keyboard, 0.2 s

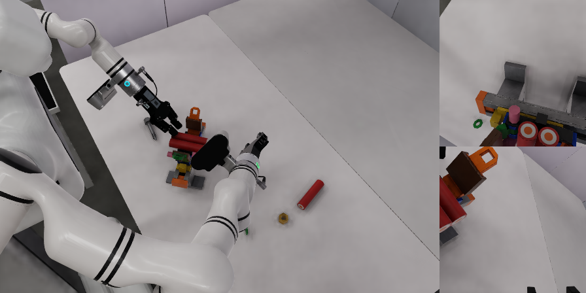R 86 786 565, 20 54 82, 67 -69 29, 37. L -122 809 629, 65 66 -39, 24 31 92, 28. Camera 935, 0 82 57, 100 0 0

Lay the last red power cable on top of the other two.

R> d11 f9 s11 e6 j5 L> a8 r8 w5 x1
